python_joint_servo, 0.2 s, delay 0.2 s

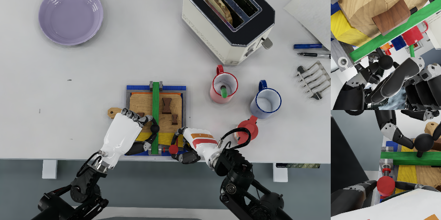R joints 16 -18 43 96 -93 13 -34, 330 -53 51, -12 80 -59, 99 9 -8, 25, tips -50 108 195, -57 155 213, -54 106 159, -75 108 152, -95 111 146. L joints -15 4 -31 -62 130 45 0, 379 -4 88, 16 -93 -33, 86 -3 52, 24, tips 34 114 188, 39 171 196, 42 129 142, 58 138 132, 77 145 123. Camera 166 -37 1260, 22 1 -97, 3 -100 0
right.servo_j([0.282, -0.313, 0.758, 1.676, -1.624, 0.230, -0.598])
right.gripper.move(0.025)
right.move_thumb(-0.050, 0.108, 0.195)
right.move_index(-0.057, 0.155, 0.213)
right.move_middle(-0.054, 0.106, 0.159)
right.move_ring(-0.075, 0.108, 0.152)
right.move_little(-0.095, 0.111, 0.146)
left.servo_j([-0.268, 0.064, -0.544, -1.089, 2.267, 0.785, 0.007])
left.gripper.move(0.024)
left.move_thumb(0.034, 0.114, 0.188)
left.move_index(0.039, 0.171, 0.196)
left.move_middle(0.042, 0.129, 0.142)
left.move_ring(0.058, 0.138, 0.132)
left.move_little(0.077, 0.145, 0.123)

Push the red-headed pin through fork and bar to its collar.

right.servo_j([0.286, -0.295, 0.752, 1.671, -1.632, 0.226, -0.610])
right.gripper.move(0.000)
left.servo_j([-0.267, 0.068, -0.539, -1.087, 2.266, 0.772, 0.014])
left.gripper.move(0.000)
left.move_thumb(0.034, 0.113, 0.188)
